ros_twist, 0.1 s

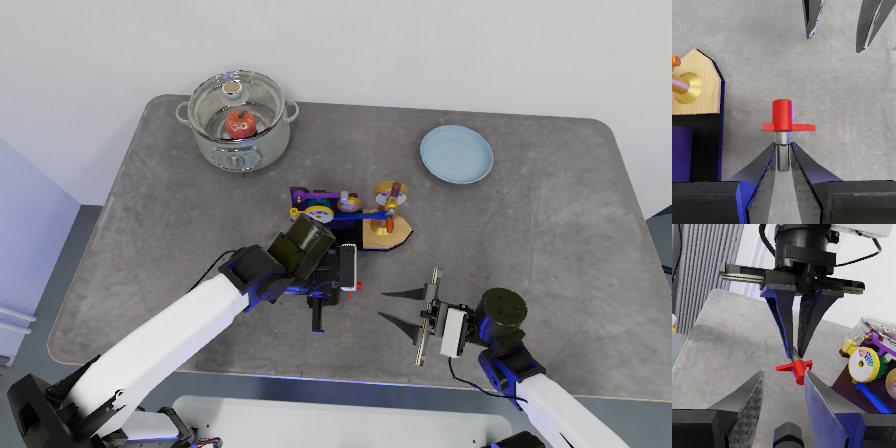R 238 -62 192, 23 96 -14, 93 -17 33, 28. L 274 19 173, 19 -48 -86, -98 -3 -20, 10. Camera 67 23 820, 46 1 -89, 5 -100 1

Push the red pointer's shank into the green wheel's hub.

right_twist: {linear: {x: 0.007, y: 0.013, z: -0.002}, angular: {x: 0.00, y: 0.00, z: 0.00}}
right_gripper: {position: 0.028}
left_twist: {linear: {x: -0.017, y: 0.004, z: 0.030}, angular: {x: 0.06, y: -0.04, z: -0.19}}
left_gripper: {position: 0.000}
